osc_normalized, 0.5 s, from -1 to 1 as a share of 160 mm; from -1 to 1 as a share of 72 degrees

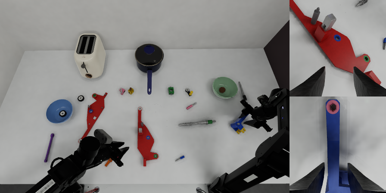R 305 -471 38, 5 21 -98, -78 -60 -17, 30. L 172 91 95, 36 -72 -59, -60 -67 43, 33. Camera 56 -1 805, 44 1 -90, 0 -100 -1

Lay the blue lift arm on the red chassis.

[-0.003, 0.004, -0.013, -0.002, 0.002, -0.001, 1.00, 0.000, 0.000, 0.000, 0.000, 0.000, 0.000, 0.23]
